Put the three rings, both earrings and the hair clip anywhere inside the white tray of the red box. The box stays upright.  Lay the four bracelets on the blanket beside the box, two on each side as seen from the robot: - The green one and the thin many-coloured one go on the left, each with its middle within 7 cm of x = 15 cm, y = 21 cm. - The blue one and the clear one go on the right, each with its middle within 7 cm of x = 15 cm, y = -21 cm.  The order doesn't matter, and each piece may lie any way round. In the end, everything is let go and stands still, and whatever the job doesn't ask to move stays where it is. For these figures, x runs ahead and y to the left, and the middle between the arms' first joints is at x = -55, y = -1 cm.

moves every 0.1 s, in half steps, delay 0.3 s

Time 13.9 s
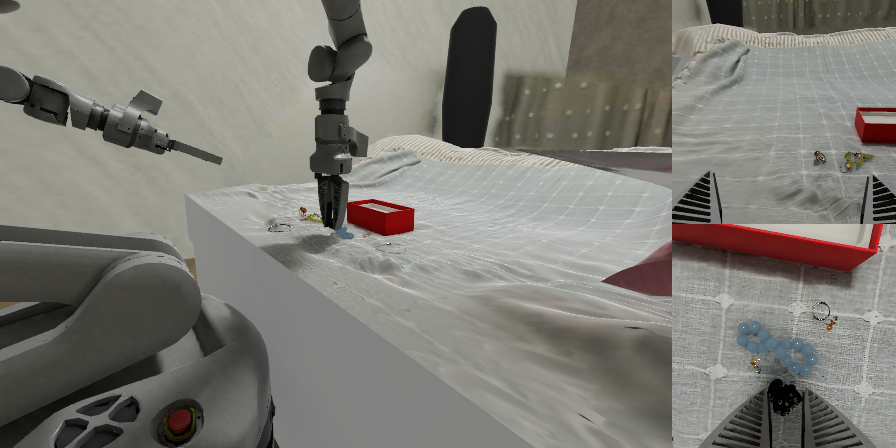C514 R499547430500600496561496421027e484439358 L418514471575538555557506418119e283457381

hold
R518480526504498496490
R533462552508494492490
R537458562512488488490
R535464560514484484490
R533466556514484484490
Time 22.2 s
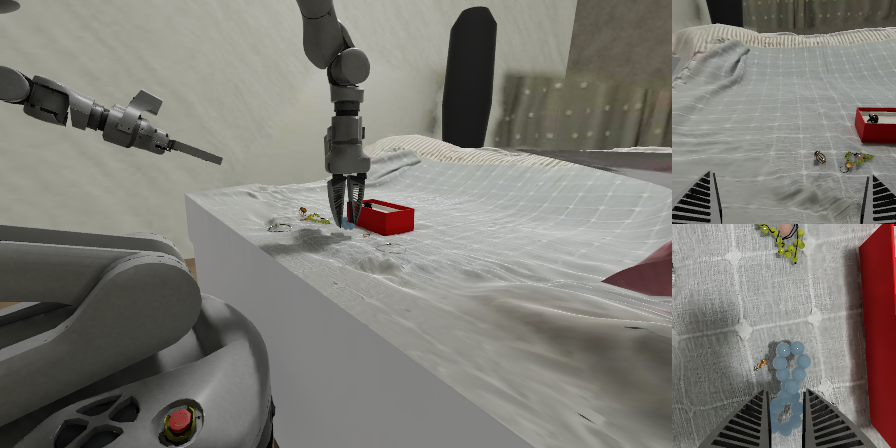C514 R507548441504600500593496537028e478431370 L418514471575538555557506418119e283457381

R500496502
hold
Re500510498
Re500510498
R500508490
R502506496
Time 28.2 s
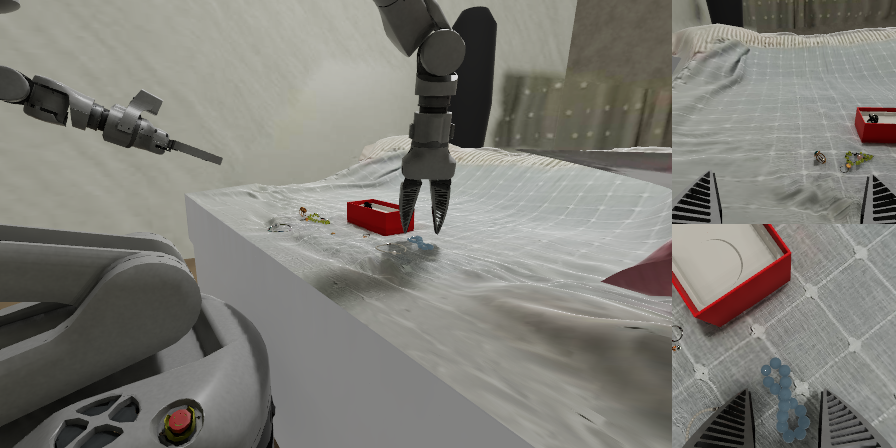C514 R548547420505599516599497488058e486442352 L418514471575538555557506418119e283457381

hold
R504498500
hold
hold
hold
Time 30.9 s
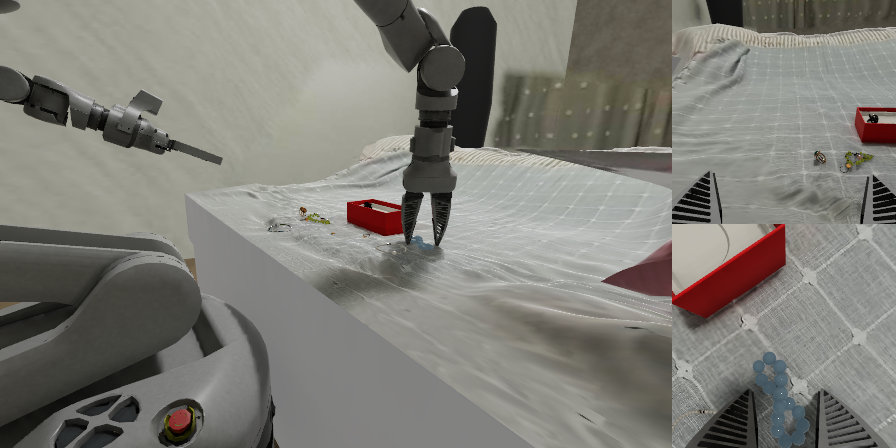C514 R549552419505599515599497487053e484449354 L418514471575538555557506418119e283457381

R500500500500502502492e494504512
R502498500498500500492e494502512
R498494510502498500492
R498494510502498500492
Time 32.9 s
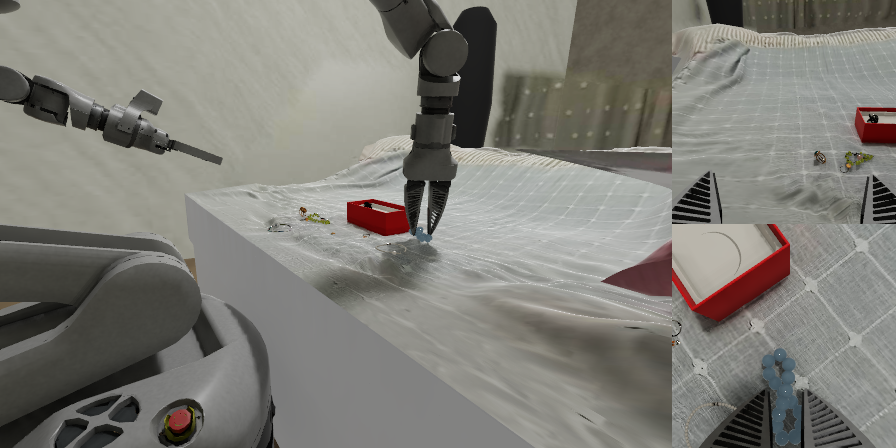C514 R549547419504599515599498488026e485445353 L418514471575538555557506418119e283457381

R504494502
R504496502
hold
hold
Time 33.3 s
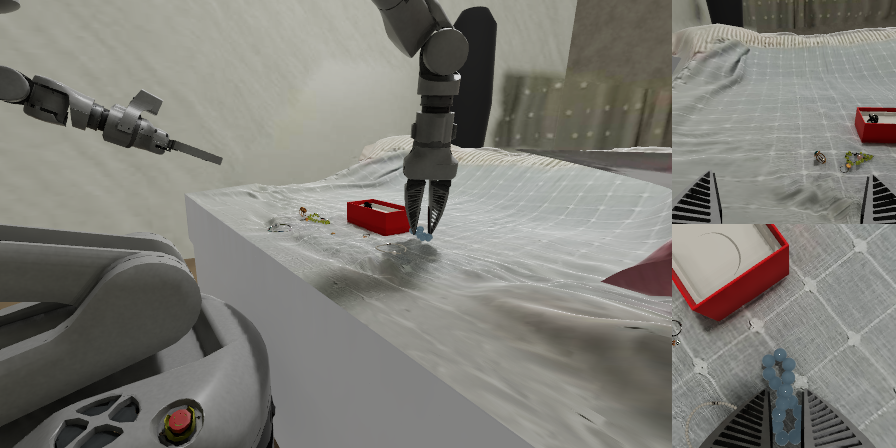C514 R549547419504599515599498488026e486444353 L418514471575538555557506418119e283457381

hold
R524498484498500492500
R550494471496500484500
R564502461494502478500
R567514457494504476500
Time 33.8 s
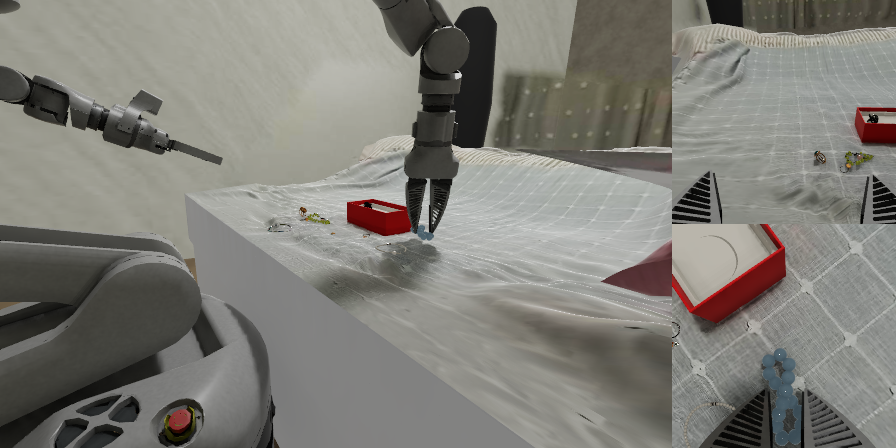C514 R550547419506599515599496488026e486444352 L418514471575538555557506418119e283457381

R544514469496502484500
R522520482498502492500
R512530490498500494500
R504524494498500498514
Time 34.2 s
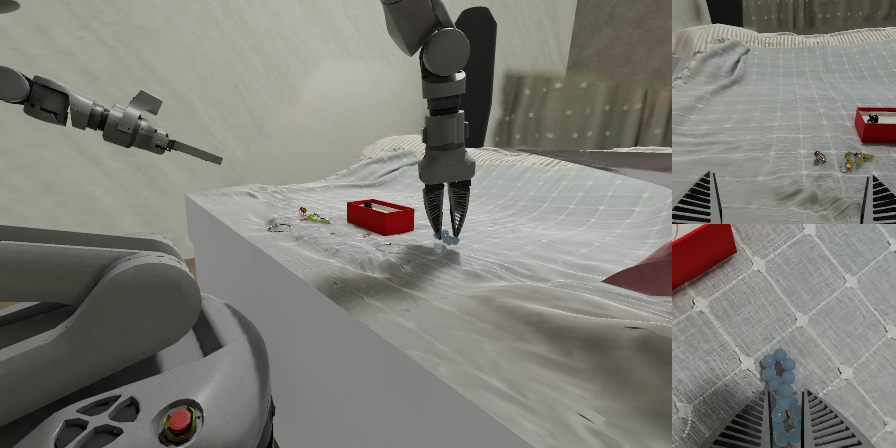C514 R562547412520597511597481487026e488443347 L418514471575538555557506418119e283457381

R502512498500500498514
R502506498500500498509
R500504498
hold
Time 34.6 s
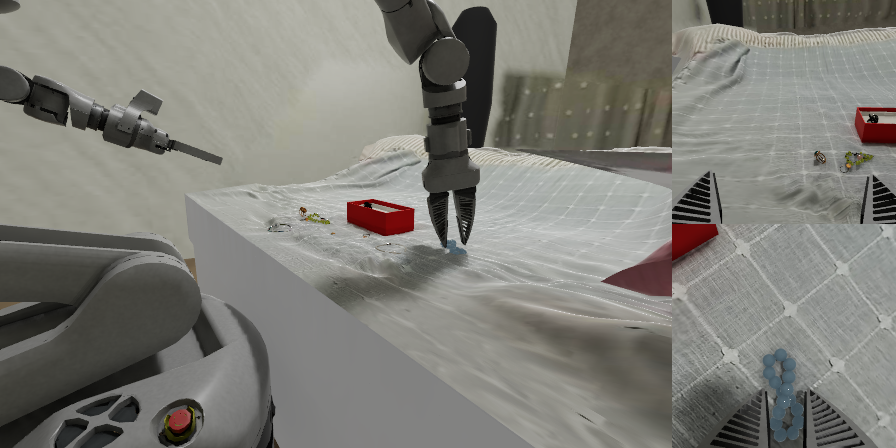C514 R563550411523597511597478487037e488444346 L418514471575538555557506418119e283457381

hold
hold
R484486506
R468468516
R456464527500502502500
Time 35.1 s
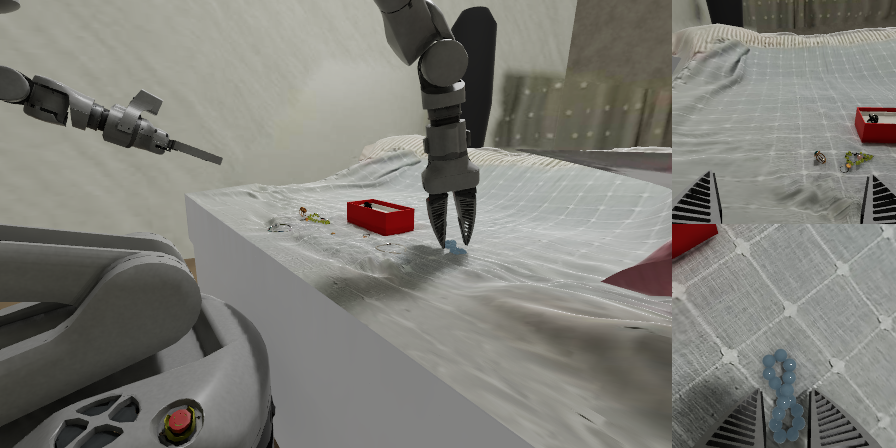C514 R563551411523597511597478487038e488444346 L418514471575538555557506418119e283457381

R450474531500506504500
R444482533498508504500e496502516
R442488533498510504495e492508524
R436504525496510506495
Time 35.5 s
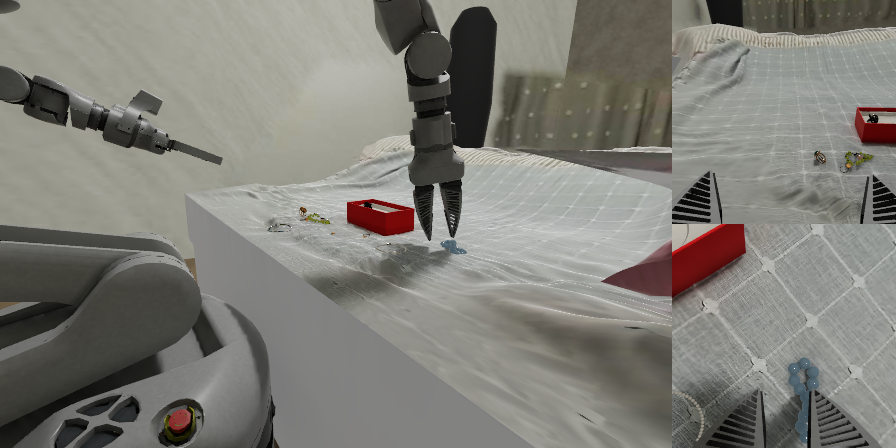C514 R554547415521597510597480484038e489441346 L418514471575538555557506418119e283457381

R432504529498512508492
R434504531498512506492
R436508527498512506492
R434510527498512508500
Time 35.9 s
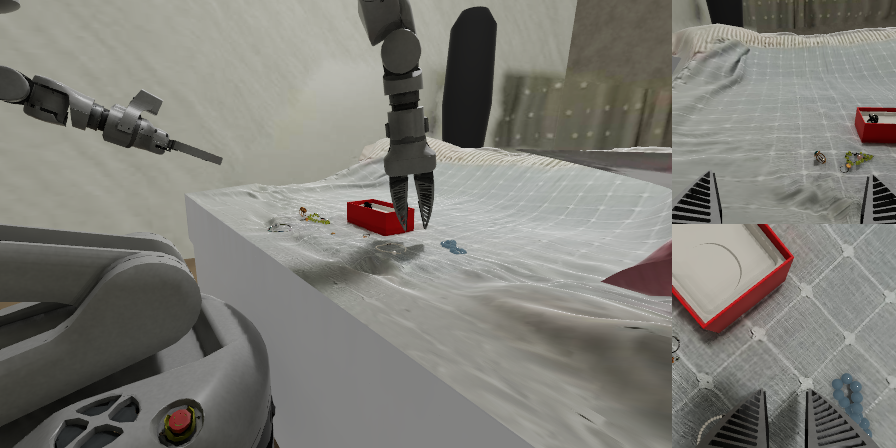C514 R541544423518598508596484476030e487442351 L418514471575538555557506418119e283457381

R436512527496514508500
R434512529498514508500
R432512531498512508500e480502534
R436514527496512506500e478500534
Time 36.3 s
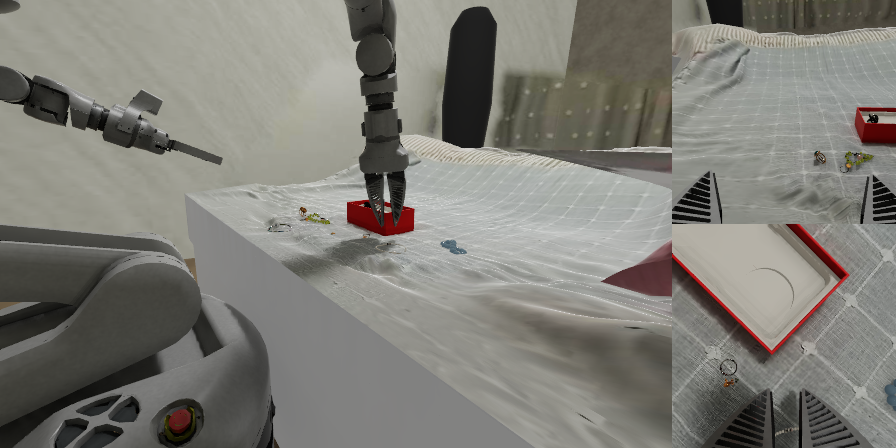C514 R529545429514599506593489466022e483445358 L418514471575538555557506418119e283457381

R451498543500512502500
R450502539502510504500
R462510518500506504500
R470510512498504502500
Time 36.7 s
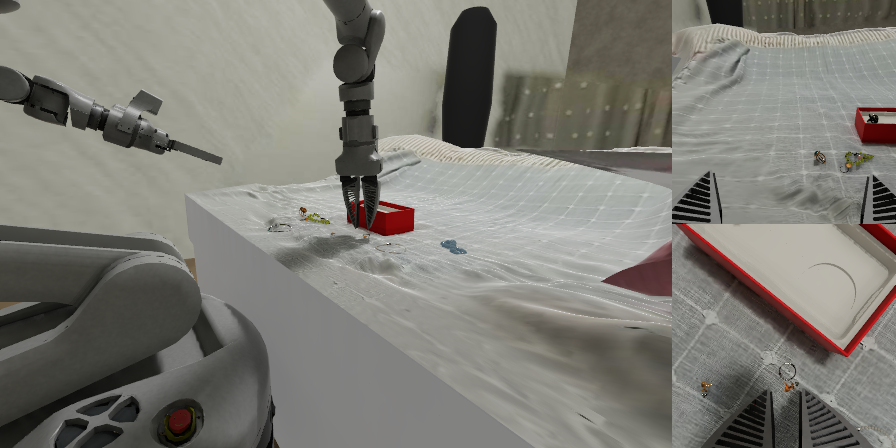C514 R515547436509599504590493457022e478447365 L418514471575538555557506418119e283457381

R470508516498506502500
R468508516e494494510
R476508512500502502500e500490504
R496494518
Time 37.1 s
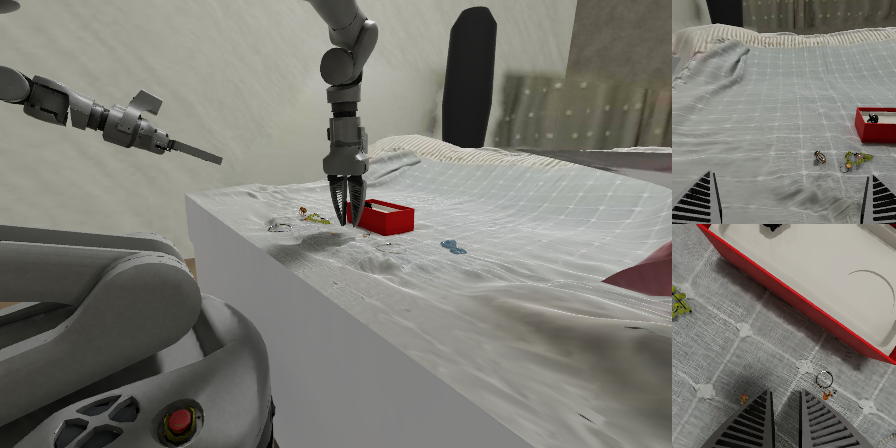C514 R508548440507600503588495453022e474448369 L418514471575538555557506418119e283457381

R494496514502502498500
R496500510
R494502508500502500500
R490504508
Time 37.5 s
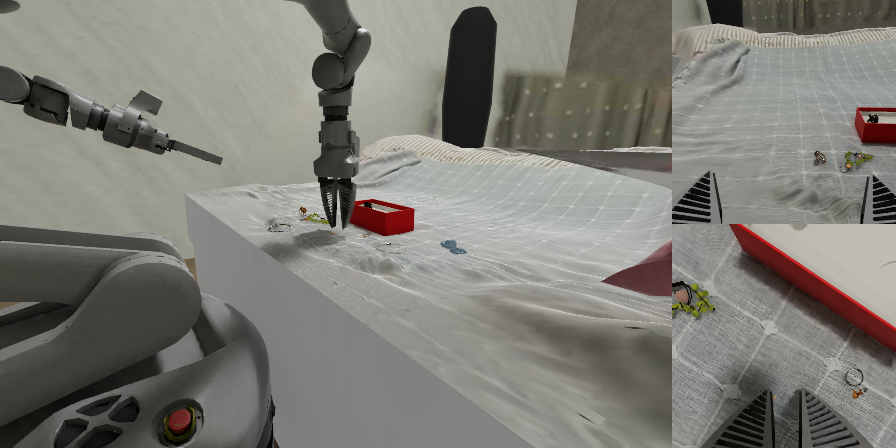C514 R503550441506600503588496452022e473448370 L418514471575538555557506418119e283457381

R488504506e500488504
R490504506500502502500e502486502
R502492514
R506490512
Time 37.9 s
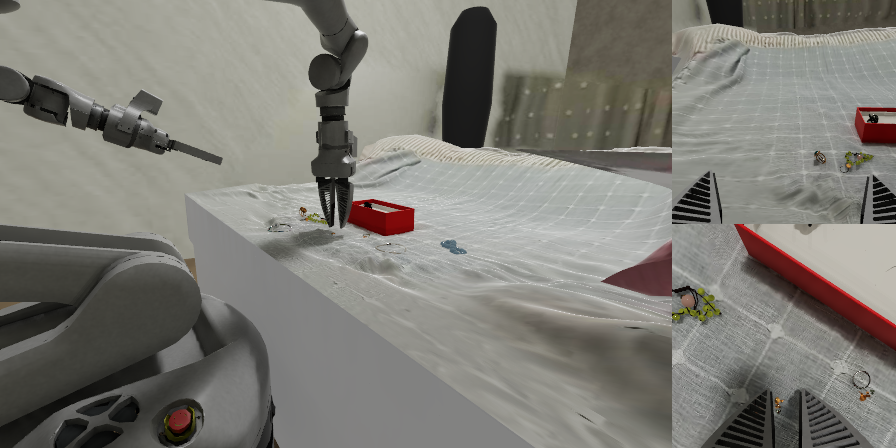C514 R501552441505600502587497451022e472448371 L418514471575538555557506418119e283457381

R504496504
R506496502
R508496502
R508496502
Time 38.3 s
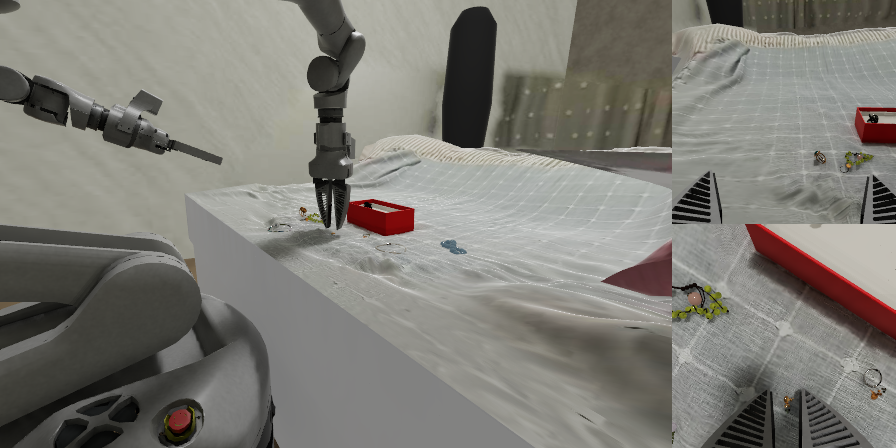C514 R500551443504600503587498451022e472447372 L418514471575538555557506418119e283457381

R506498500
R504500500
hold
hold
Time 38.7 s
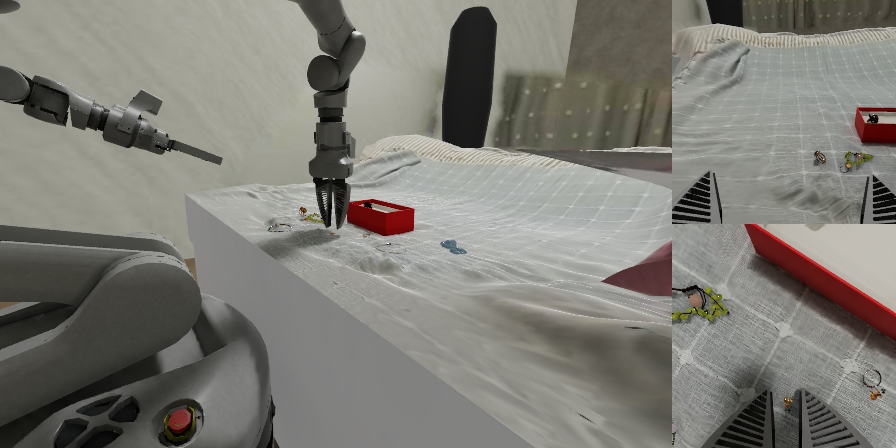C514 R500551443504600503587497450022e472447372 L418514471575538555557506418119e283457381

hold
R500506500
R500510500
R498514500
R496512498
R496512498
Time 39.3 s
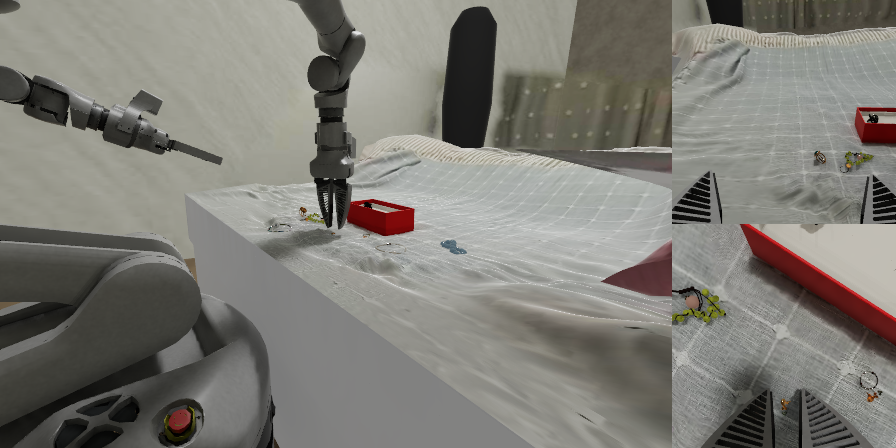C514 R501551444505600503587497451022e472447372 L418514471575538555557506418119e283457381

R496514498
R494512498e502496498
R494510498500500500494e504492498
R500500500500500500500
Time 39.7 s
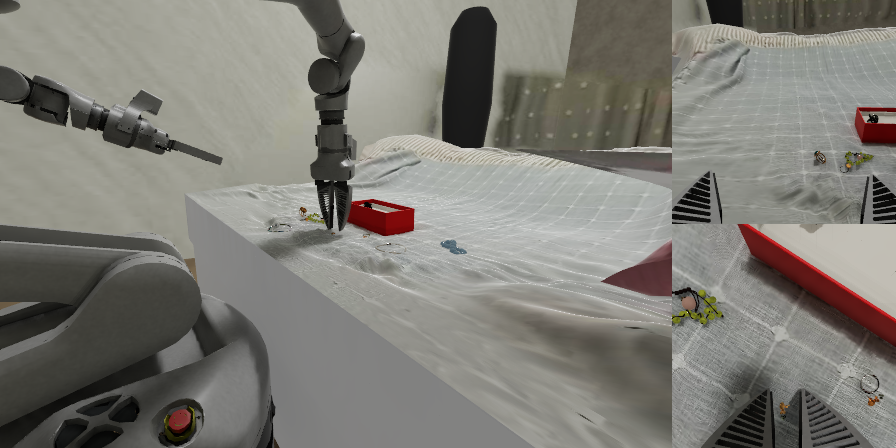C514 R501552444505600503587497451022e472447372 L418514471575538555557506418119e283457381

R500500500500500500504
R500498502500500500506
hold
hold
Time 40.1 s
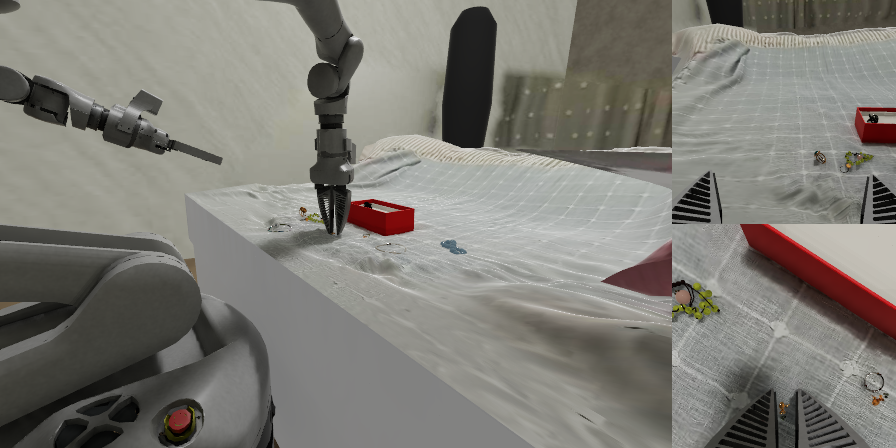C514 R501554443505600503587496451018e472447372 L418514471575538555557506418119e283457381

R496498500
R492498502
R494498502500500502495
R492500502502500502495
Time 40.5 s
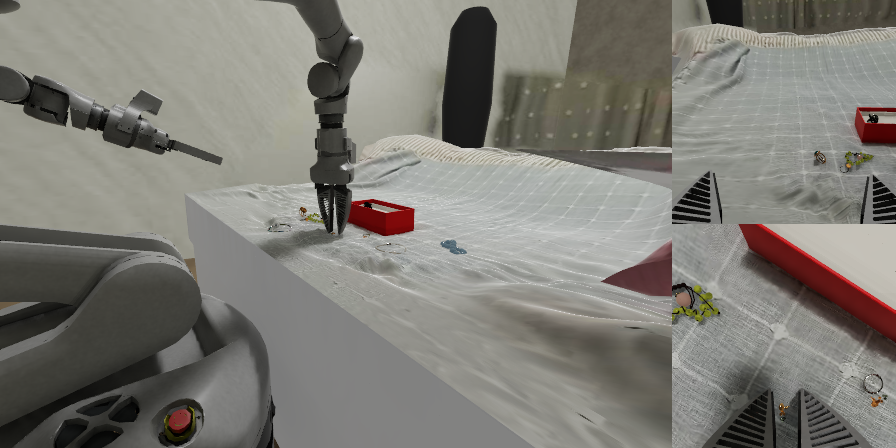C514 R501554443506600503587496451020e472447372 L418514471575538555557506418119e283457381

R496502500e508492494
R498500502
hold
hold
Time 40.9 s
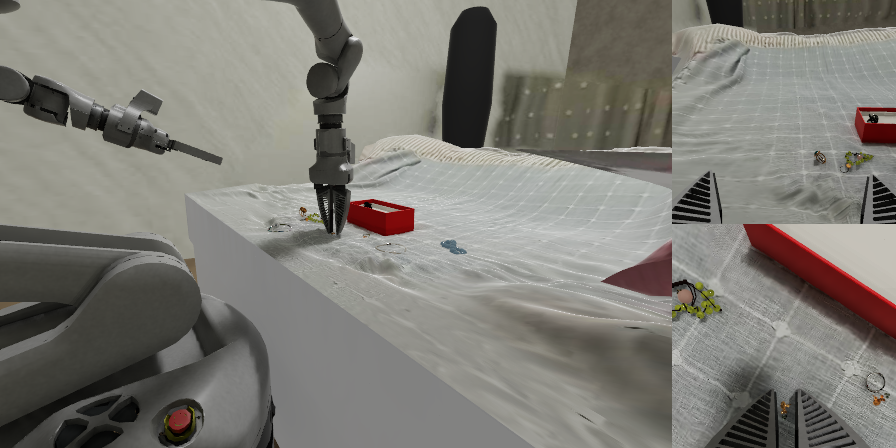C514 R500554443505600503587497451015e473447372 L418514471575538555557506418119e283457381

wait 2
R498502502
R500504500
R498504500500500500495
R498504500500500500495
R498504500500500500495
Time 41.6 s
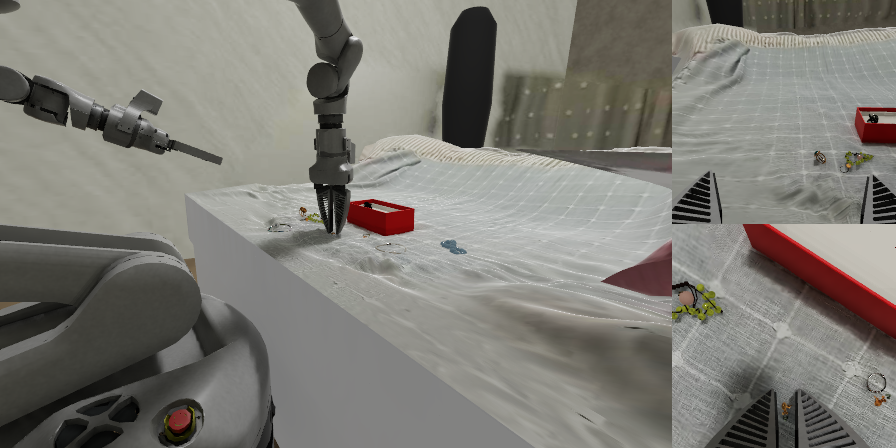C514 R501554443505600503587497451015e473446371 L418514471575538555557506418119e283457381

R498502498498500500495
R498502498498500502495
R494504496498500502495
R498504496500500500495e504498496
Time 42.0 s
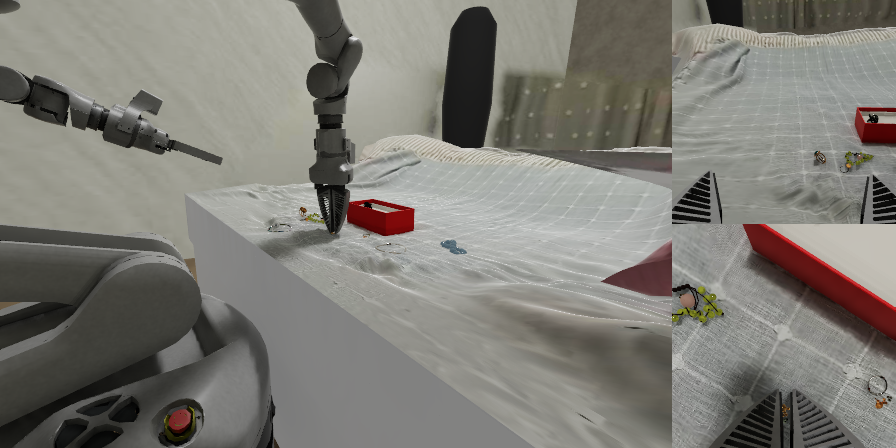C514 R501554444506600504587497450005e473446371 L418514471575538555557506418119e283457381

hold
R498494498500500500509
R498486498
R500468500
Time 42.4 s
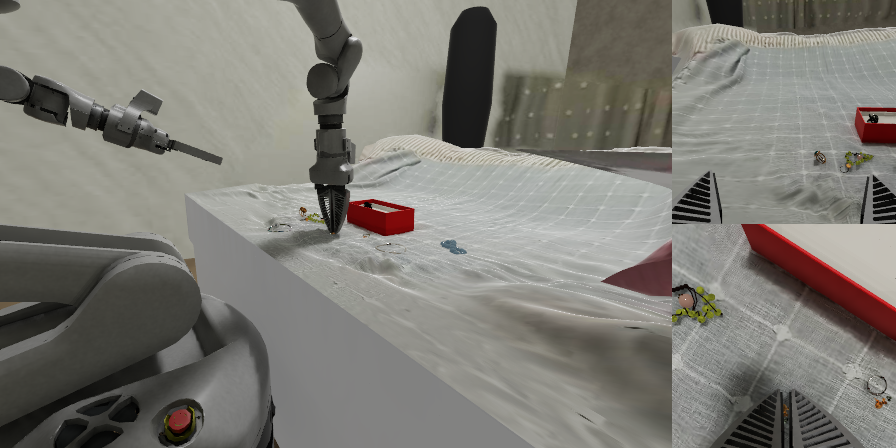C514 R501554444505600504587497450005e473446371 L418514471575538555557506418119e283457381

R502454504
R504466504
R504484504
R500492504
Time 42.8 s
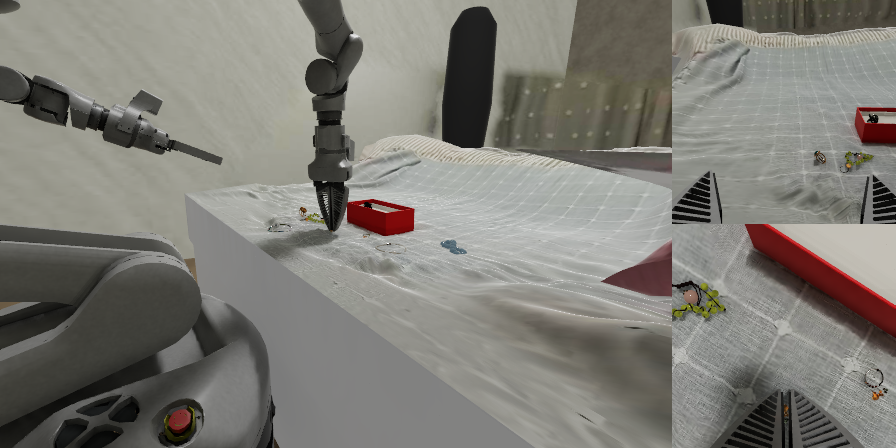C514 R500550443505600503587497450004e475444370 L418514471575538555557506418119e283457381

R500494504
R500494504
R500494504
R500494504
R498496504
hold
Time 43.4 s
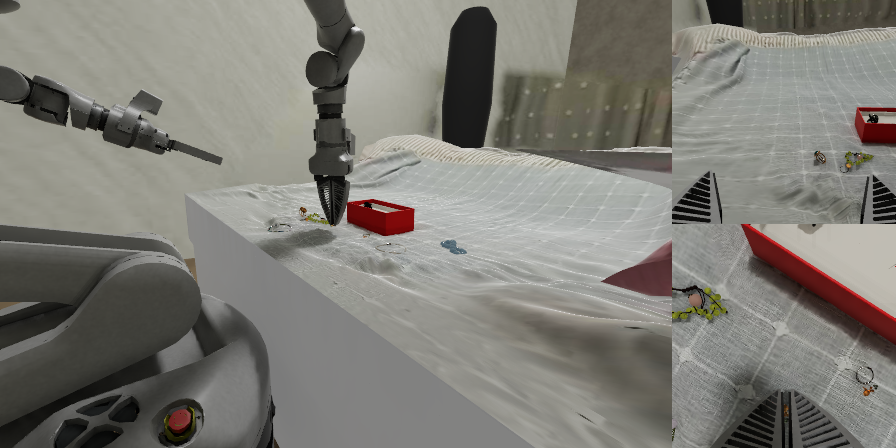C514 R501549443506600503587497450004e476443369 L418514471575538555557506418119e283457381

hold
hold
hold
hold
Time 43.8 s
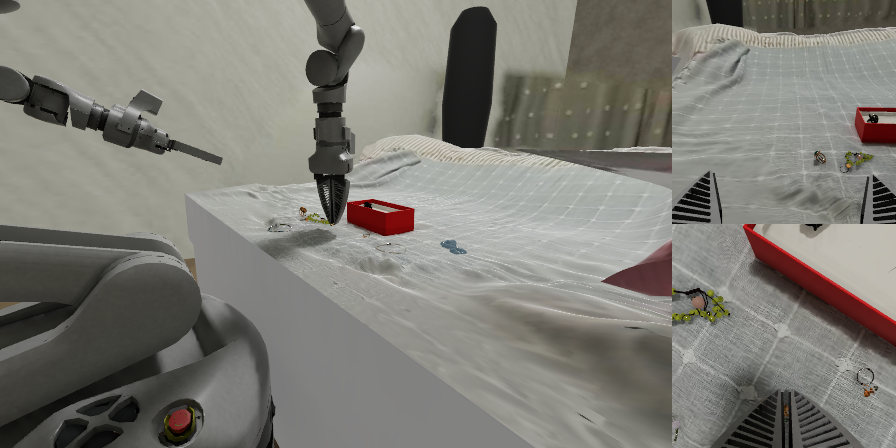C514 R501548443506600503587497450004e476442369 L418514471575538555557506418119e283457381

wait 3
R520480510504500496500
R538460520510500492500
R562446531512500490500
R578440533510500488500
R568446535510500488500
R560458533512500486500
R554468529512502488500e514482484
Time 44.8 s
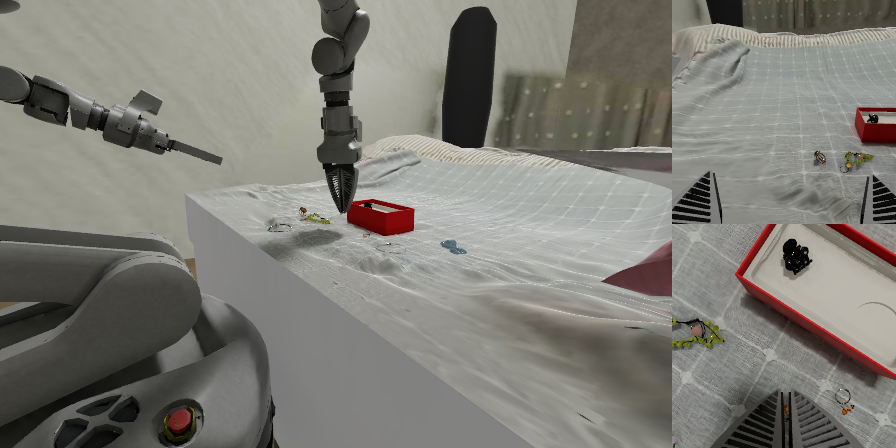C514 R511538449511599510587496450004e478438368 L418514471575538555557506418119e283457381

R562484529512502488500
R572500531512500486500
R560508525510500488500
R536540514508500490500
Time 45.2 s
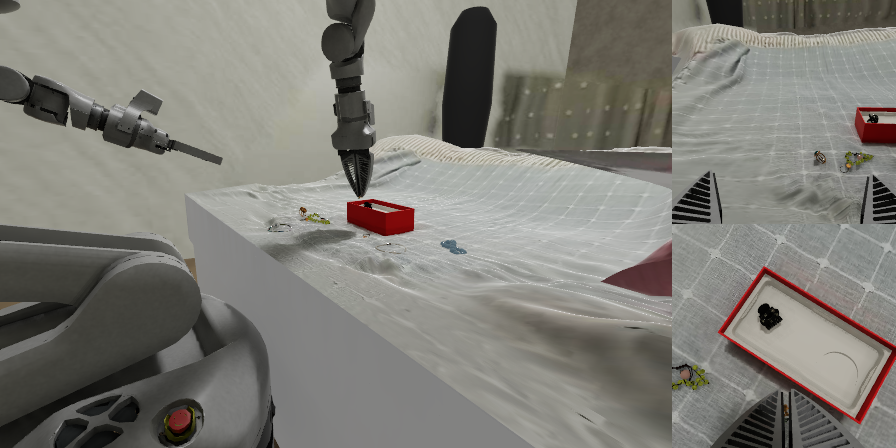C514 R521532455518597519586493450004e478435368 L418514471575538555557506418119e283457381

R526566510508500490500
R518560500506502494500
R510546494
R508542494
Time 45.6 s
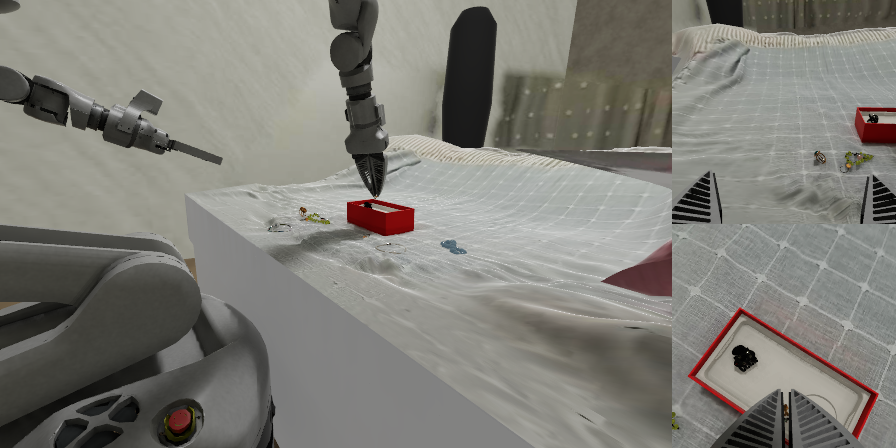C514 R530536460525593526586491449004e479438367 L418514471575538555557506418119e283457381

R506532494498500498514e490528504
R502518496498500498512
R498514492498500500506
R502508492
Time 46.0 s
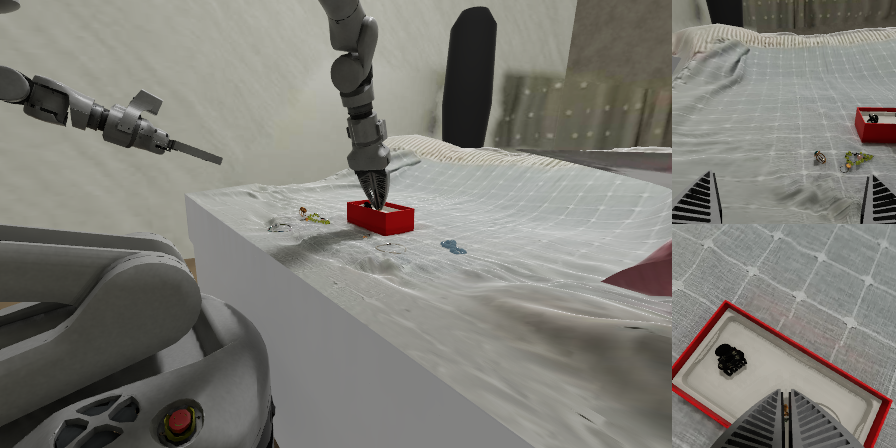C514 R531542461527592528585491449010e479442366 L418514471575538555557506418119e283457381

R502506494
R502506494
R498480488
R494454484
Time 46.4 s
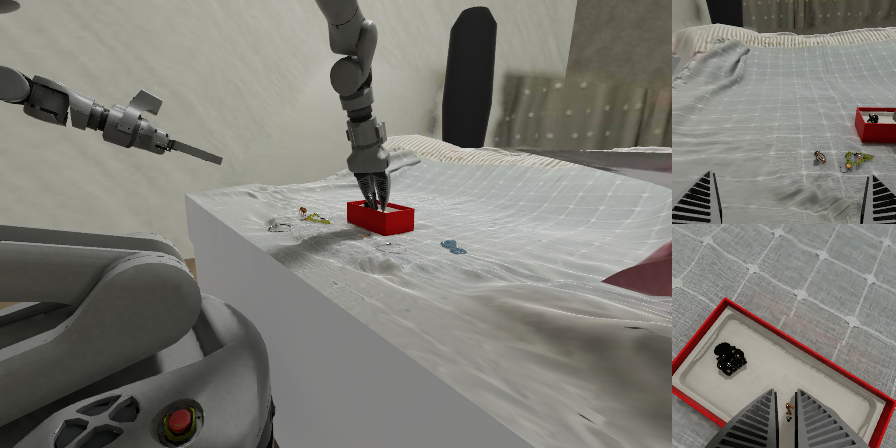C514 R531543460527592527585491449015e479443365 L418514471575538555557506418119e283457381

R492444480496486502500
R490452476490472502500
R490462470486466502500
R486464470488466502500
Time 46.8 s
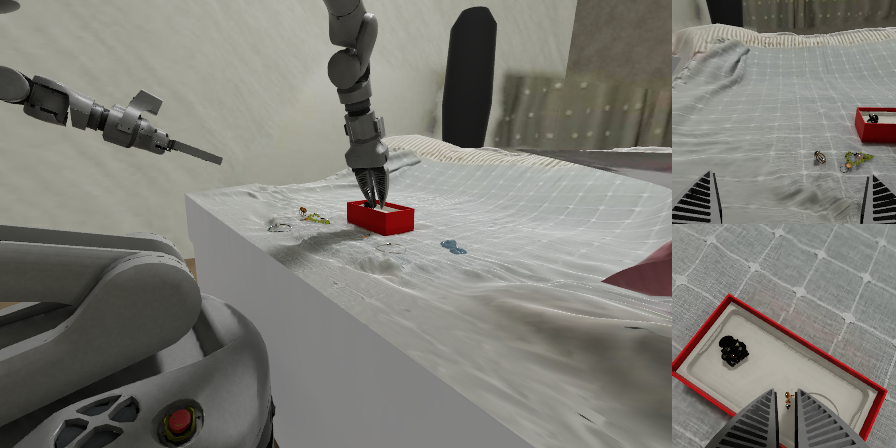C514 R529538458525593527587490453015e481439363 L418514471575538555557506418119e283457381

R484470468488466502500
R482478464488466502500
R482490464488466502500
R482500466488466502500
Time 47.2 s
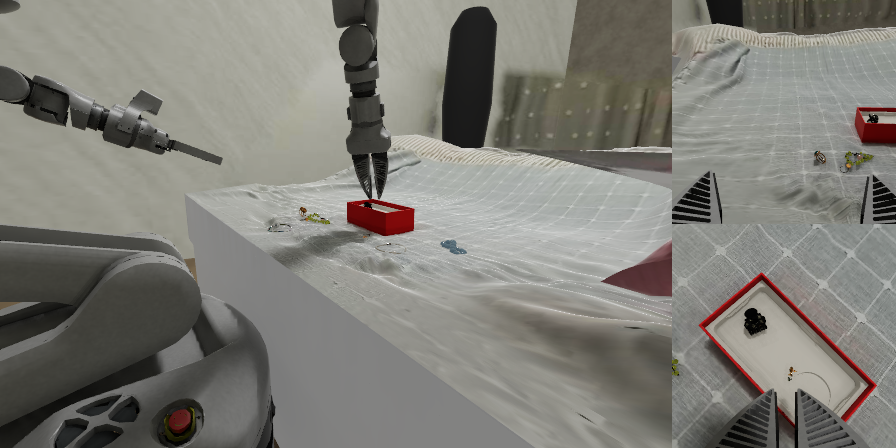C514 R526532452517596523597489477015e483431361 L418514471575538555557506418119e283457381

R484512472488466502500
R484522480488464502500
R486532486488464504515e492520512
R488534492490466504515e490532518
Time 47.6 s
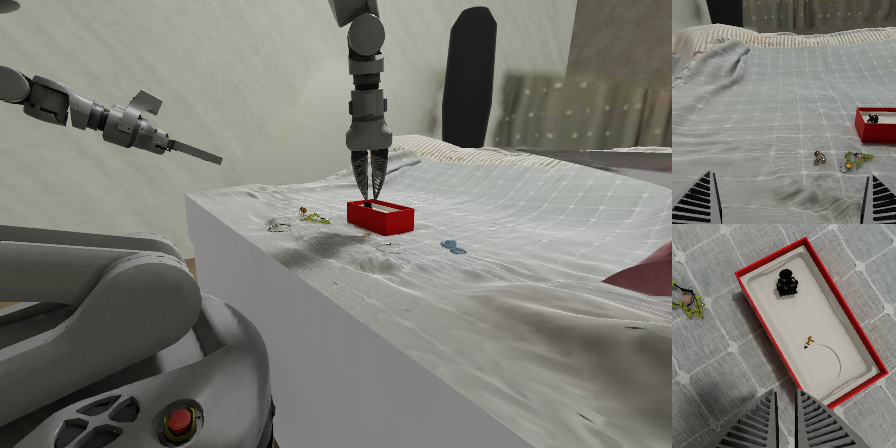C514 R522534444510598516599489502015e484427360 L418514471575538555557506418119e283457381

R486546490488468504509
R490544492488470504500
R490532500492478504500
R490526500496484502500
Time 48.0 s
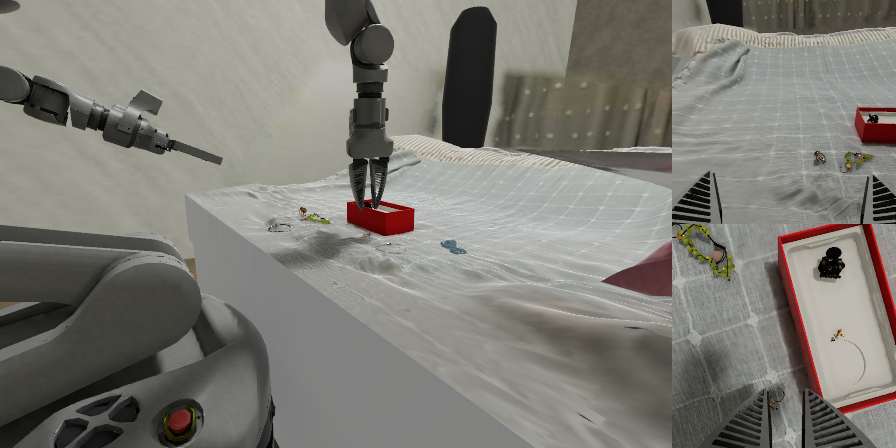C514 R521540442505599509596492527029e482430363 L418514471575538555557506418119e283457381

R494524498496488500500
R496522498496490502500
R496518498498492502500
R496516498498494500500
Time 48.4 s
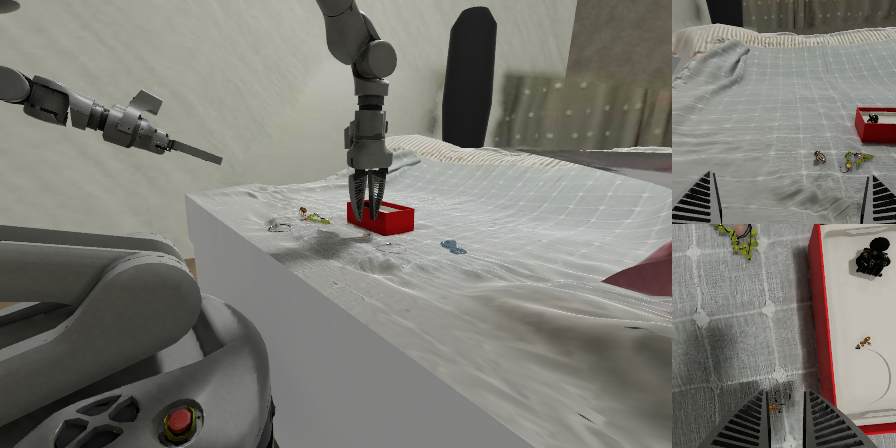C514 R519546442503600506592495539029e479436367 L418514471575538555557506418119e283457381

R500514496496494500500
R498514496496494502500
R496516498498494502500
R496514498498494500500
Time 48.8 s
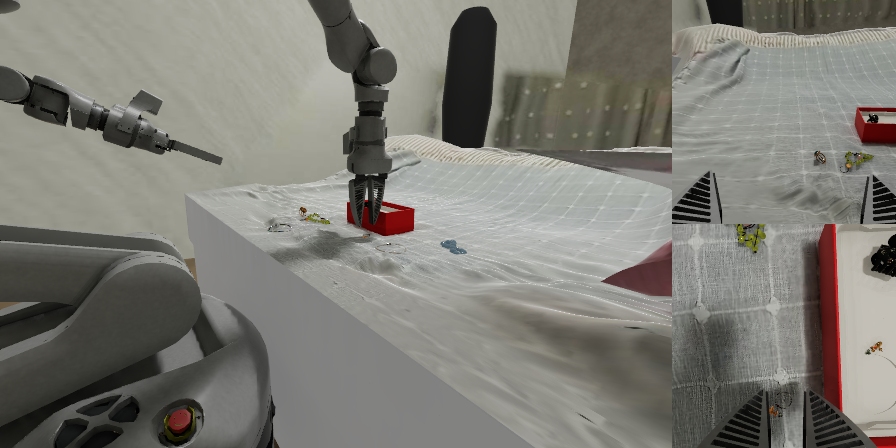C514 R519548442503600504590496543029e477440368 L418514471575538555557506418119e283457381

R498508496
R498502498
hold
R500502496
